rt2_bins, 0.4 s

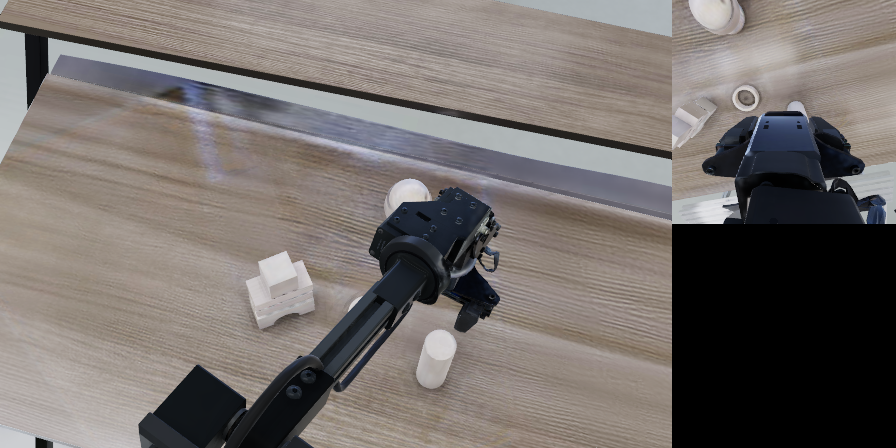R 299 -115 123, -2 1 -100, -25 -97 0, 51. Camera -8 -99 852, 44 11 -89, 24 -97 0

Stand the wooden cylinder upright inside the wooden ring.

0 113 121 126 128 128 160 0
